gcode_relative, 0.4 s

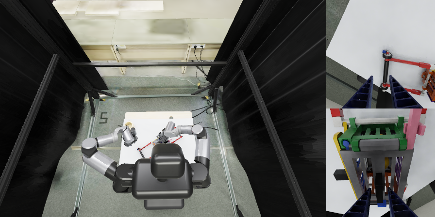R 281 11 116, -14 23 -96, -84 -54 -1, 29. L 253 271 192, -5 7 -100, 60 -79 -8, 28. Camera 40 -1 1440, 42 -1 -91, -2 -100 1

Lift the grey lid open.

T1 G91 G1 X-1.3 Y0.4 Z-1.9 A0.0 B0.0 C0.0 S28.3
T2 G91 G1 X0.0 Y0.0 Z0.0 A0.0 B0.0 C0.0 S28.1
